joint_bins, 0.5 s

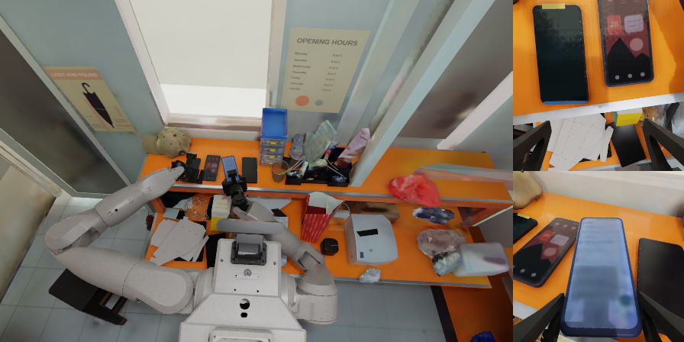R joints -26 -14 51 114 -54 -44 -57, 568 112 405, 87 27 -42, 31 -95 3, 70. L joints 89 76 -94 -119 136 45 -55, 546 303 440, 41 -6 -91, -14 -99 0, 89. Camera -102 -21 1536, 54 1 -84, 5 -100 2

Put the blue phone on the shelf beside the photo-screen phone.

143 163 112 98 166 132 129 84 128 127 128 128 128 128 128 254
